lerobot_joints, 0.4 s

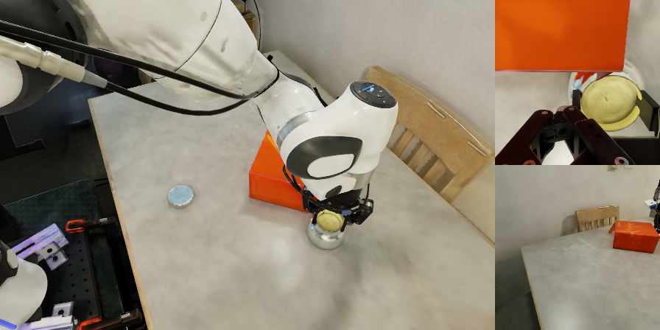R joints -17 38 4 -101 -3 140 122, 643 -150 55, 0 0 -100, 70 -71 0, 57. Camera 310 -411 673, 30 59 -75, 89 -45 0
{"j1.pos": -16.6, "j2.pos": 38.0, "j3.pos": 3.8, "j4.pos": -101.4, "j5.pos": -3.5, "j6.pos": 139.7, "j7.pos": 122.0, "grip.pos": 65}

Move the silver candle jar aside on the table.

{"j1.pos": -17.6, "j2.pos": 27.2, "j3.pos": 3.6, "j4.pos": -103.3, "j5.pos": -1.7, "j6.pos": 130.6, "j7.pos": 119.0, "grip.pos": 20}
